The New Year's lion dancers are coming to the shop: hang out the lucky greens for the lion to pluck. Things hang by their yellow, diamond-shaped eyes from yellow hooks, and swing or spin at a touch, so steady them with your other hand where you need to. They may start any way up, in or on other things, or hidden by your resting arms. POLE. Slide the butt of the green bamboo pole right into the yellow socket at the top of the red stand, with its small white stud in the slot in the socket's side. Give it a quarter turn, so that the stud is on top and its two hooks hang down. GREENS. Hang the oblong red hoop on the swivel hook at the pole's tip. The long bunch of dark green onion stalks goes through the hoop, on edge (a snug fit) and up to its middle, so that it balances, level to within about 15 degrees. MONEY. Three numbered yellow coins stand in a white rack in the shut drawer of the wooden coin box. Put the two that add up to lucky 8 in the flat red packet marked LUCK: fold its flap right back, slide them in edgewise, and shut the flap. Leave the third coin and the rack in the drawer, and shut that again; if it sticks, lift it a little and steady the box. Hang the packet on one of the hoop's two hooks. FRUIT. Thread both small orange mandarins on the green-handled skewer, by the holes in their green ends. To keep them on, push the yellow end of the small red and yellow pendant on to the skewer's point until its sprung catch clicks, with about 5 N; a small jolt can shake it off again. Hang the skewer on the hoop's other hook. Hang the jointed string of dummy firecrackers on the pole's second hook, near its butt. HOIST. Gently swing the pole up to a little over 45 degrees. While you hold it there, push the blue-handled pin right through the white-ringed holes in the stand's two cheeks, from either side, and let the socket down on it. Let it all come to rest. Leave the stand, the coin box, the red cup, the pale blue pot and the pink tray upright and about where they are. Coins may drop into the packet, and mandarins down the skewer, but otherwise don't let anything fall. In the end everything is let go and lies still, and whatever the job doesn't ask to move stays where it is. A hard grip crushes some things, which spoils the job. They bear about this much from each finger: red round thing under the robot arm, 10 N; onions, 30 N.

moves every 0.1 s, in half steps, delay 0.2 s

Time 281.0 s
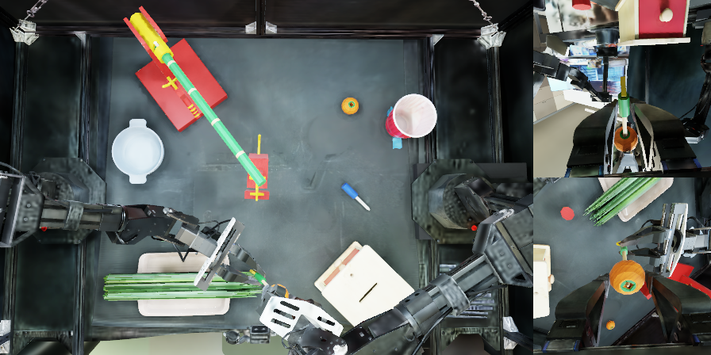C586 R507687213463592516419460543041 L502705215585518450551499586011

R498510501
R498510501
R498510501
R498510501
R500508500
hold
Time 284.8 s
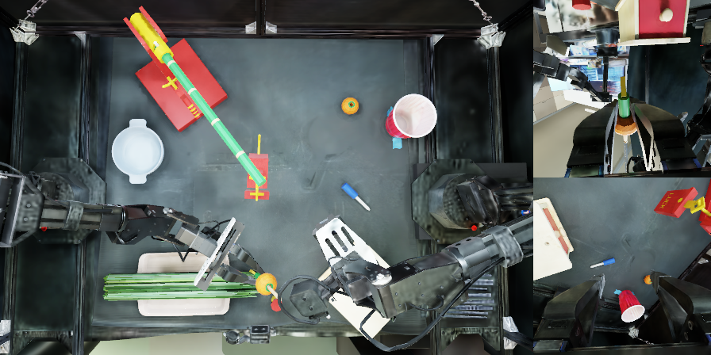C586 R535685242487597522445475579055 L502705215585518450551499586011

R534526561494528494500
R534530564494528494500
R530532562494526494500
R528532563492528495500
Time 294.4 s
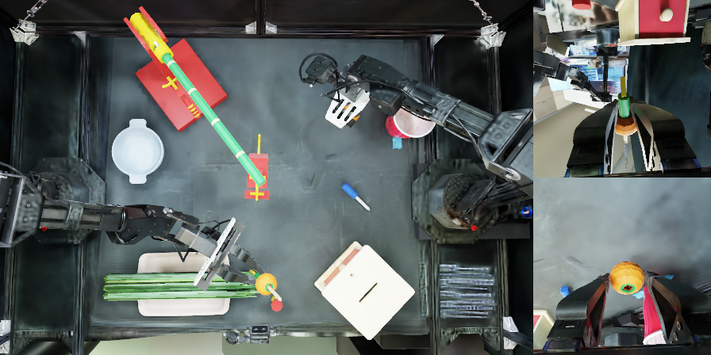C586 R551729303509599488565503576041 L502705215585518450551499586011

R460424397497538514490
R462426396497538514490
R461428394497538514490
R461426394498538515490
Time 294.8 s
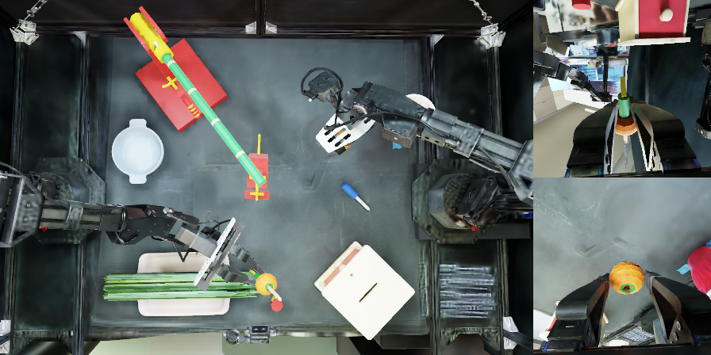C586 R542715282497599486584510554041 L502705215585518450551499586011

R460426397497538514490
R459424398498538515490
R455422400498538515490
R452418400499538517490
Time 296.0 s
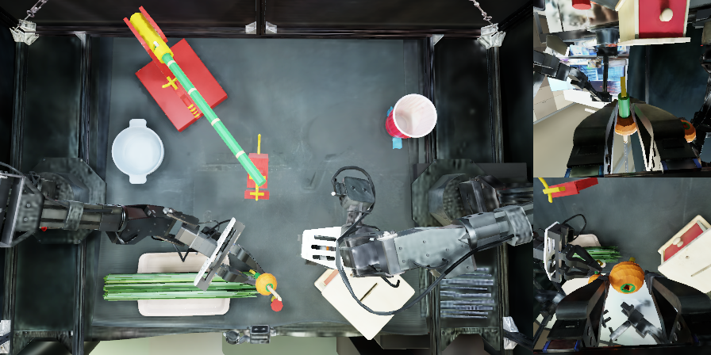C586 R523681229469595496594529481041 L502705215585518450551499586011

R459434417500532514490
R467450438500524512490
R473458458501518509490
R477464467500514507490
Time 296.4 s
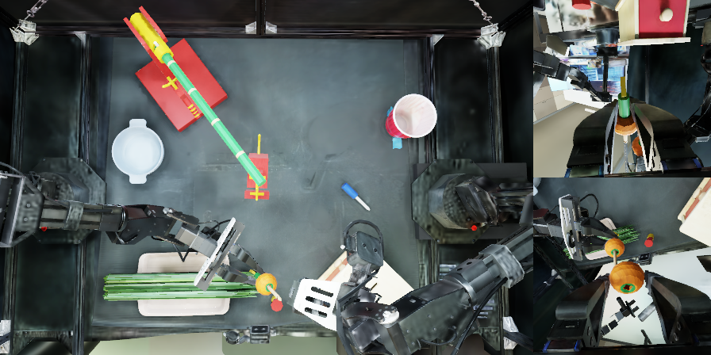C586 R517671213463593502586535462041 L502705215585518450551499586011

R481470474500512507490
R484488486502508506490
R485498495500504504490
R485502502
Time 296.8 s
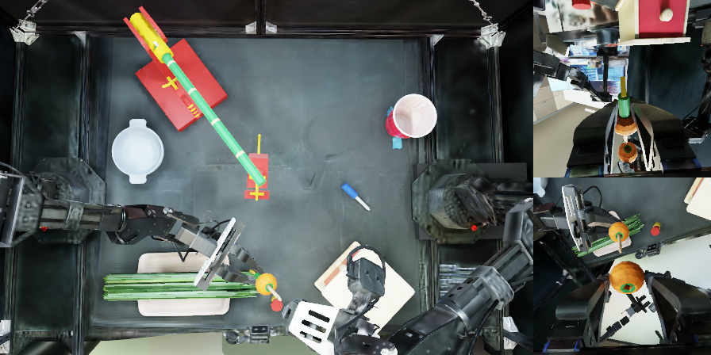C586 R515668208462592505582537455041 L502705215585518450551499586011

R484504505
R486508504
R487514509
R488512510
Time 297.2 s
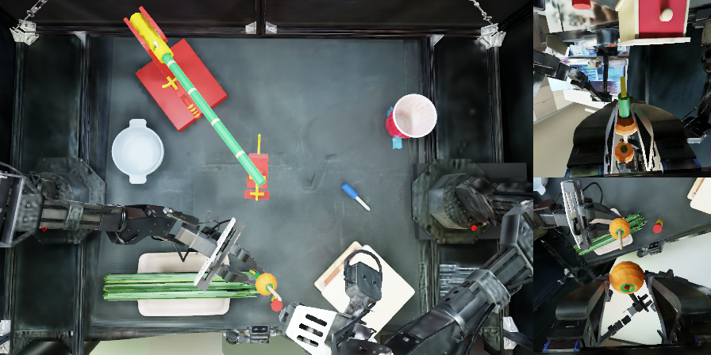C586 R514669207461592505581537455041 L502705215585518450551499586011

R489506509
R493502507
R493500507
R495500508
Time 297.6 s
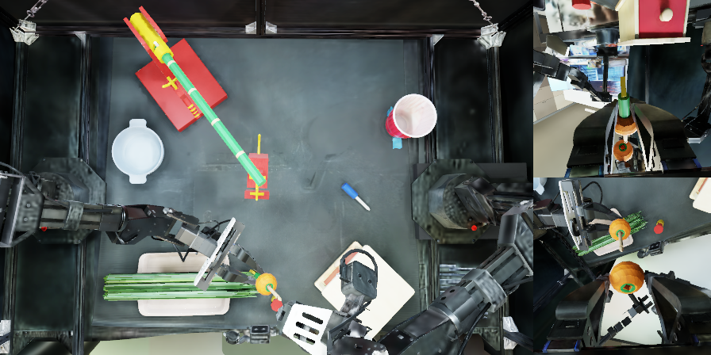C586 R513671208461592505581537455041 L502705215585518450551499586011

R495498508
R494498509
R494498509
R496498505
R497498502
hold
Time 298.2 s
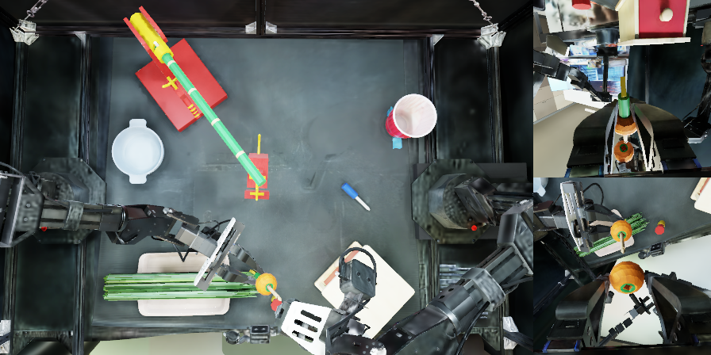C586 R512671209460592505581538455041 L502705215585518450551499586011

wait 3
R498504504501500502490
R495510508
R495516508
R498514508
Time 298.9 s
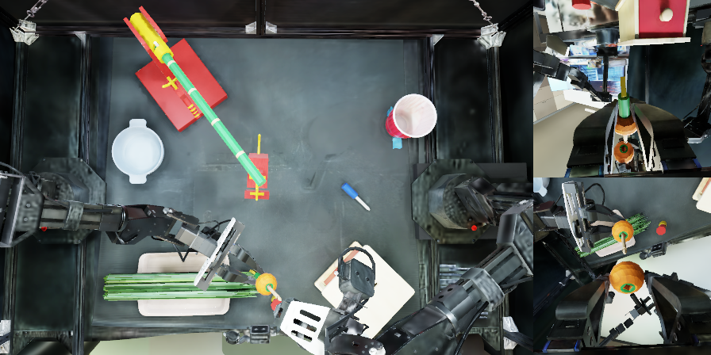C586 R511672209460591506581539455041 L502705215585518450551499586011

R500514507
R500516507
R500516507
R502512506
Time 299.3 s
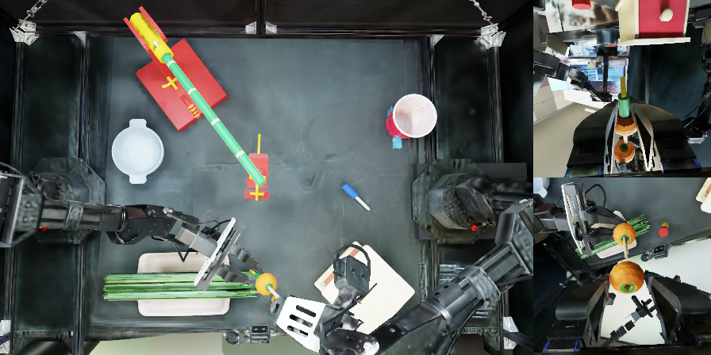C586 R510675210460591506580539455041 L502705215585518450551499586011

R504506502
R504502502
R504500502
R506500501
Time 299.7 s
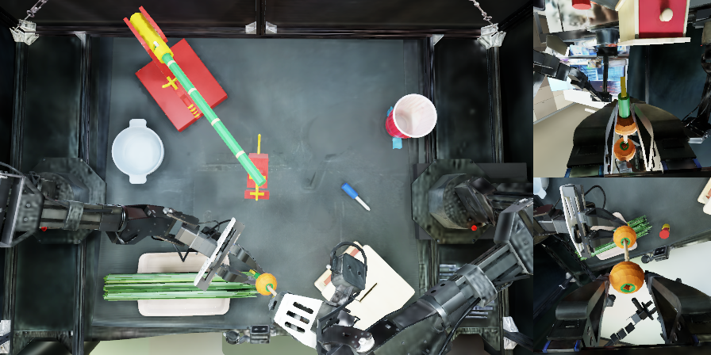C586 R510676210460591506580539455041 L502705215585518450551499586011

R506500501
R504498502
R504496502
R503498501
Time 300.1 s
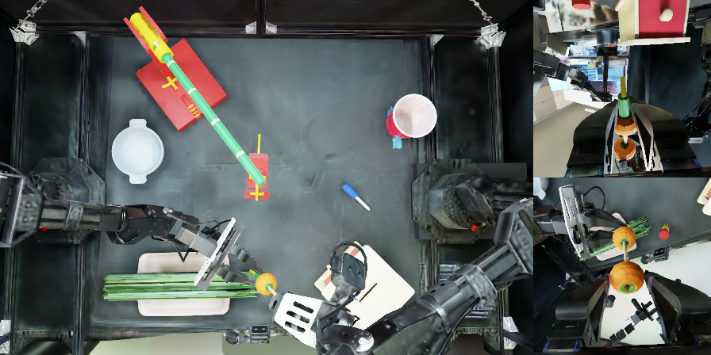C586 R510676210460591506581538455041 L502705215585518450551499586011

hold
hold
hold
hold
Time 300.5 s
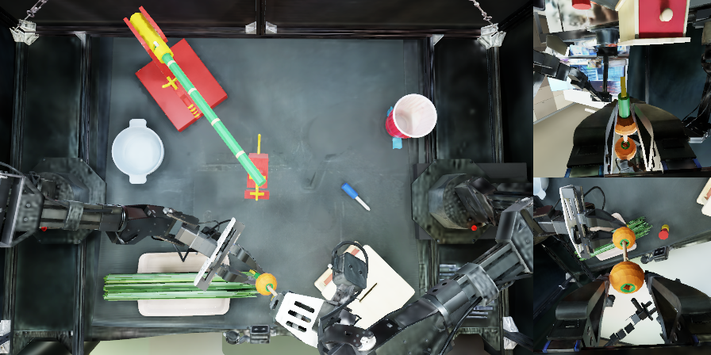C586 R510676210460591506581539455041 L502705215585518450551499586011

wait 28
R497506499
R496510500
R495516503
R496518505
R493524504
R492528505
R488530508
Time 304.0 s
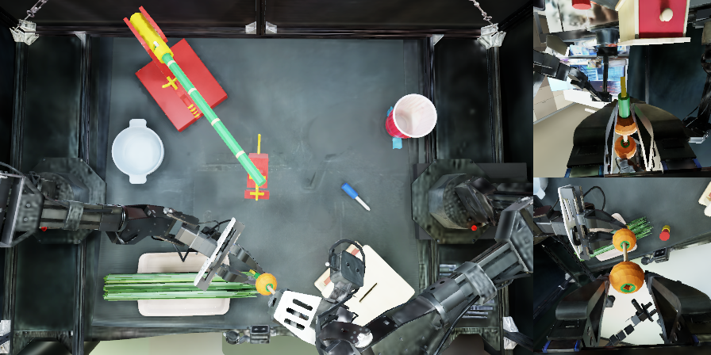C586 R509679211459591506581539455041 L502705215585518450551499586011

R490530506
R490528506
R493522504
R493524504
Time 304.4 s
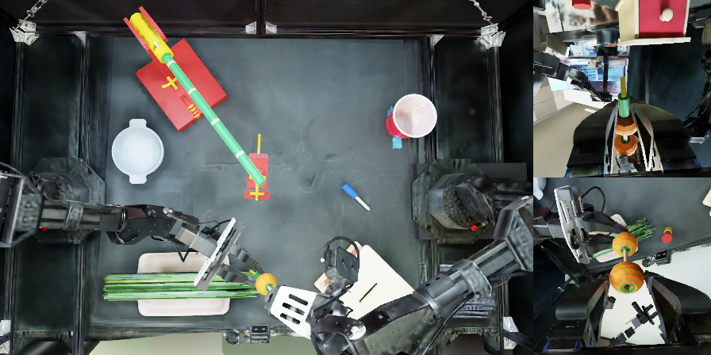C586 R508682212459591506580539455041 L502705215585518450551499586011

R493524504
R492528505
R490528504
R493524504
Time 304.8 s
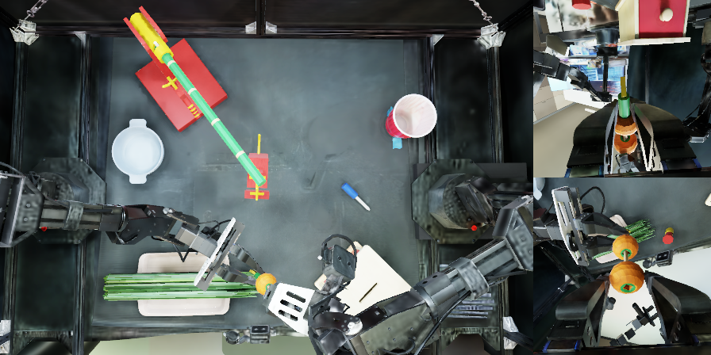C586 R507684212459591505580539455041 L502705215585518450551499586011

R495520503
R497516502
R497514502
R497512502
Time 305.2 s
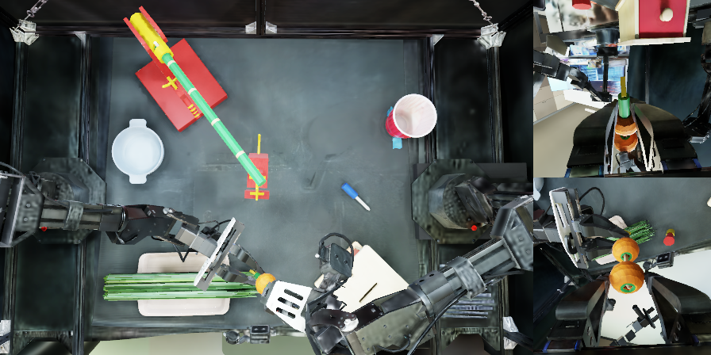C586 R507686213459591505580539455041 L502705215585518450551499586011

R497512502
R498508501
R499504498
hold
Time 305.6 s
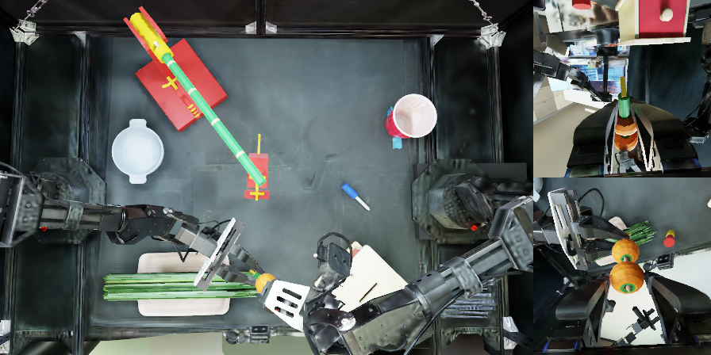C586 R506687213459591506580539455041 L502705215585518450551499586011

hold
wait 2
R500500500500500500514
R500500500500500500512
R500500500500500500510
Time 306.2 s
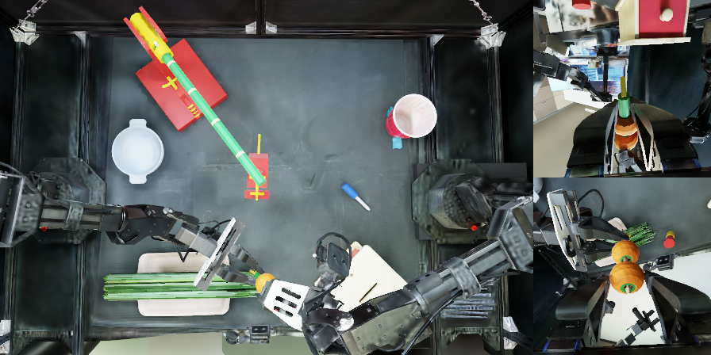C586 R506687213460591506580539455041 L502705215585518450551499586011

hold
hold
hold
hold
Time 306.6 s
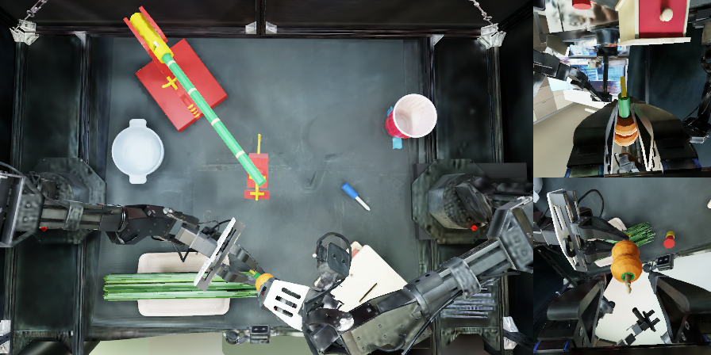C586 R506687213460591506580539455051 L502705215585518450551499586011

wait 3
R510472494
R520444487
R530428473500496500491
R538422459499490498491
R537460446497478492494 L477506505500500504491
R531502437497470488500 L454514510503500508491
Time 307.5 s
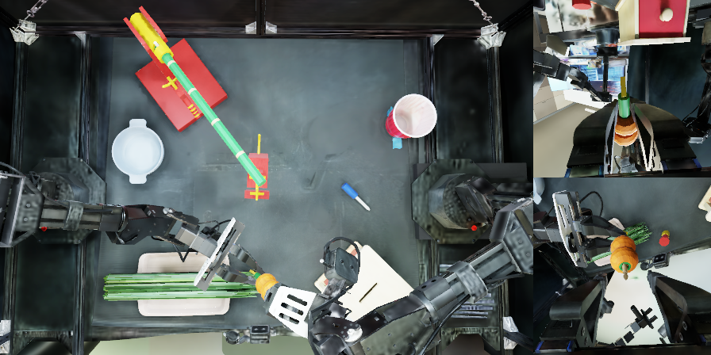C586 R511678209463593507583536458044 L502705215585518450551499586011

R521520448498476489500 L453516509504500507491
R513540454499474487500 L445520511505500508491
R509556459498470485500 L433526514505500511491
R506550468499474487500 L443522511506500510491
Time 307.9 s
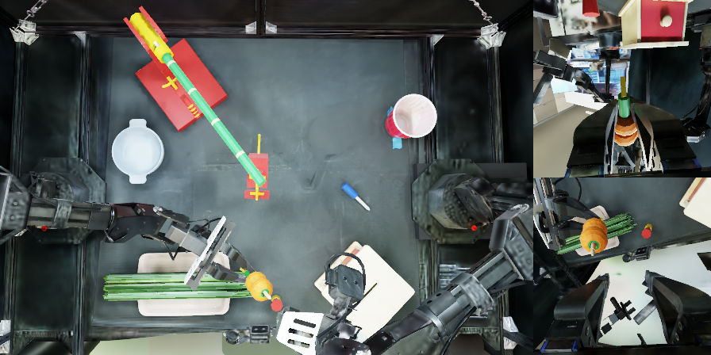C586 R515682202469595501591530470043 L495706216584522450551500586011

R501560480499476487500 L444522512506500510491
R499574487499476484500 L439526513506500510491
R494578494499478484500 L438528511505500511491
R490580499499478484500 L444526512505500511491
